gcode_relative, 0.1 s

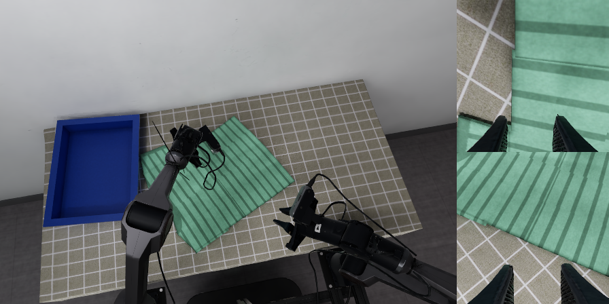R 153 -122 178, 47 53 -71, 76 -65 1, 28. L 449 113 53, 25 14 -96, -86 -43 -28, 27. Camera 23 50 1036, 37 -8 -93, -20 -98 0

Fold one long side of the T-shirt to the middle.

T1 G91 G1 X0.0 Y0.0 Z0.0 A0.0 B0.0 C0.0 S28.5
T2 G91 G1 X0.0 Y0.0 Z0.0 A0.0 B0.0 C0.0 S28.2
